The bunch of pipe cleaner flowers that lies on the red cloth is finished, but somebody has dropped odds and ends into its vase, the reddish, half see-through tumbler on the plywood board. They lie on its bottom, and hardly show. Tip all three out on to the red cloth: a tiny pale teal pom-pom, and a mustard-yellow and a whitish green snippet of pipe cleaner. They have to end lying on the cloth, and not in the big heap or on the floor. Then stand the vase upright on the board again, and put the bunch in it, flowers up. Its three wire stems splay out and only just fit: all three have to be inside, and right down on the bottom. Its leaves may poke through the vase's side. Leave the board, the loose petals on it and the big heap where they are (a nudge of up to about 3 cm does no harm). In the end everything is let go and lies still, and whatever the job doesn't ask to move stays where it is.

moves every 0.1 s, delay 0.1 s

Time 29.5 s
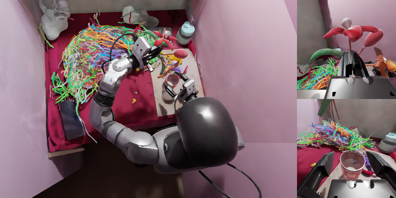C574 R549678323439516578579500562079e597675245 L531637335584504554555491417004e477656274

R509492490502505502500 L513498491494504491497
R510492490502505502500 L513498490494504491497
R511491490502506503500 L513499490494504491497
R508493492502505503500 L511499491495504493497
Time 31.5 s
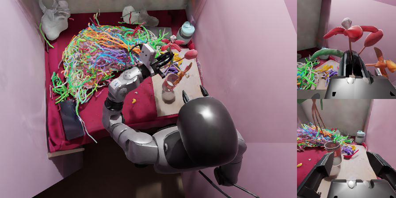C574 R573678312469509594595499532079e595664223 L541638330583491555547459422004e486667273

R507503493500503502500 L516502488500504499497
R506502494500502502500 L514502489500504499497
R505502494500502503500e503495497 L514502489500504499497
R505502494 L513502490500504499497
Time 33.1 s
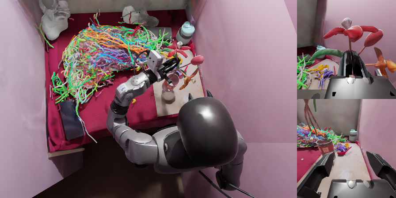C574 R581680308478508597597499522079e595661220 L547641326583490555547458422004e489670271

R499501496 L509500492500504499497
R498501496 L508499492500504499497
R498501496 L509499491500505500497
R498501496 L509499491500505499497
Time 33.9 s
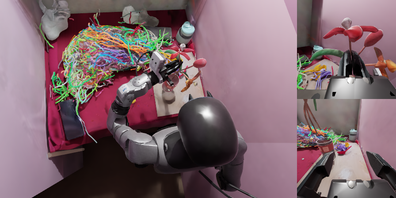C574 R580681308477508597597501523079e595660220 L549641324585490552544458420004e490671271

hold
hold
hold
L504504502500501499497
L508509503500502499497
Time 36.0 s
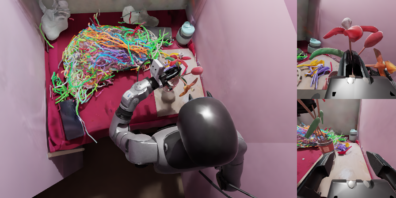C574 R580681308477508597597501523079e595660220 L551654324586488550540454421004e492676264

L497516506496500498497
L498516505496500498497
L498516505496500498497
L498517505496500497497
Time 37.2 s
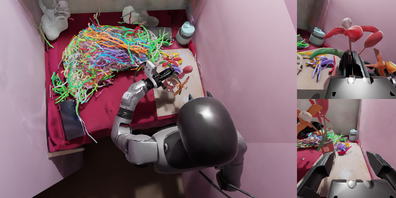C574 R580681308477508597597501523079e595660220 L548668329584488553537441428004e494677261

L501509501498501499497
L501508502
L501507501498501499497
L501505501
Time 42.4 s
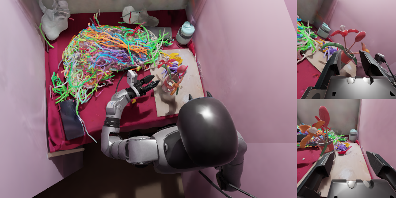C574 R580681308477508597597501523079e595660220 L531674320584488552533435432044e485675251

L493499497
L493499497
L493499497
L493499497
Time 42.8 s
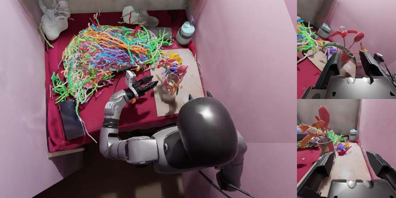C574 R580681308477508597597501523079e595660220 L529673319584488552533435432044e484674250

L493499497
L493499497
L493499497
L493499498
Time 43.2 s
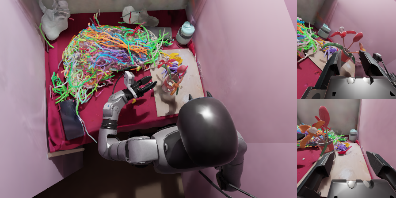C574 R580681308477508597597501523079e595660220 L528672318584488552533435432044e483674249

L494499498
L495500499
L496501500
L497502500
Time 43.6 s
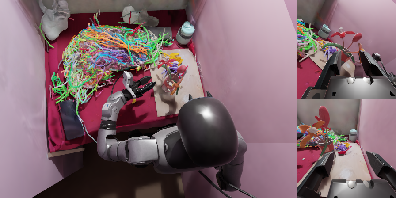C574 R580681308477508597597501523079e595660220 L527672318584488552533435432044e483673248

L497502500
L497502500
L497502500
L498501500
hold
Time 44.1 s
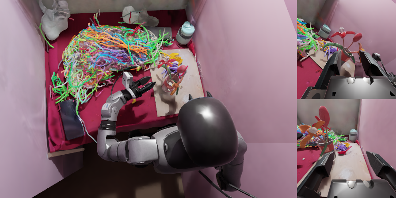C574 R580681308477508597597501523079e595660220 L527672317584488553533434432044e482673248

hold
hold
hold
hold
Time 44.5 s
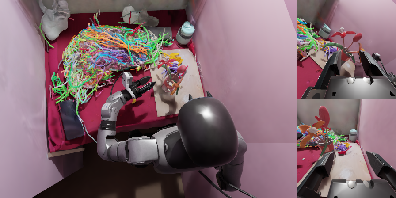C574 R580681308477508597597501523079e595660220 L527672317584488553533434433044e482673248

hold
hold
hold
hold
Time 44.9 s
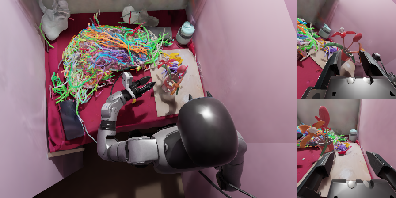C574 R580681308477508597597501523079e595660220 L527672317584488553533434433044e482673248

hold
hold
hold
hold
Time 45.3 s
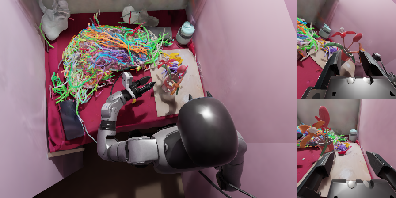C574 R580681308477508597597501523079e595660220 L527672317584488553533434433044e482673248

done
